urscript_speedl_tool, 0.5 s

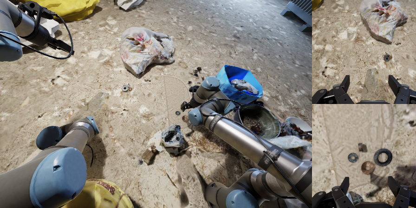R 311 739 364, 0 100 0, 100 0 -3, 87. L -399 428 507, 13 88 46, 96 1 -29, 87. Camera 850, 9 87 48, 99 -10 0

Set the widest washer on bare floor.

speedl(in_tool([0.001, 0.000, 0.000, 0.00, 0.00, 0.00]), a=5) # right
rq_move(1) # right
speedl(in_tool([0.050, 0.105, 0.276, -0.18, -0.44, -0.08]), a=5) # left
rq_move(1) # left
